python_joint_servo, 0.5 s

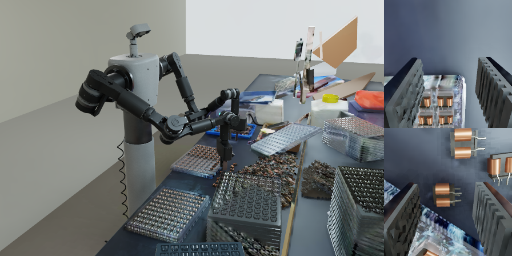R joints -32 96 31 -54 44 95 16, 531 -44 44, 1 0 -100, 55 -84 0, 33. L joints -116 -98 124 -100 -11 125 -123, 511 255 91, 0 -1 -100, 99 -12 0, 33. Camera 945 -1677 874, -32 88 -34, 94 34 0
right.servo_j([-0.560, 1.676, 0.544, -0.949, 0.768, 1.650, 0.273])
right.gripper.move(0.033)
left.servo_j([-2.025, -1.703, 2.157, -1.738, -0.186, 2.182, -2.141])
left.gripper.move(0.033)

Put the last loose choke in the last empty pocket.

right.servo_j([-0.561, 1.682, 0.539, -0.929, 0.767, 1.639, 0.244])
left.gripper.move(0.032)
